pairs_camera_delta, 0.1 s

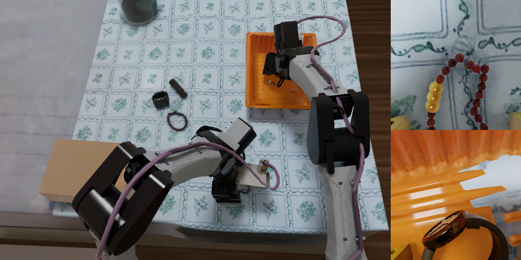R 271 -186 1008, 20 -10 97, 96 20 -18, 67. L 100 144 854, 32 46 83, -9 89 -45, 59. Camera 842, -6 -46 -89

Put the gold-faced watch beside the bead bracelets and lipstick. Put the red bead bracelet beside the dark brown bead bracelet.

R: rotation rx=-0.1 ry=+0.0 rz=+0.0 grip=-8 | L: position x=-1 y=+0 z=+4 rotation rx=+0.7 ry=-0.4 rz=+0.1 grip=-9
